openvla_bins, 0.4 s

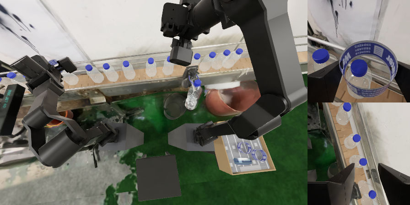R 69 -211 390, -31 -14 94, 17 -98 -9, 32. L -477 -170 555, -48 -56 68, 84 -52 15, 63. Camera 635, -2 -31 -95

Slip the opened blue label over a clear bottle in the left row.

128 128 128 128 128 128 101 124 128 130 128 127 126 177
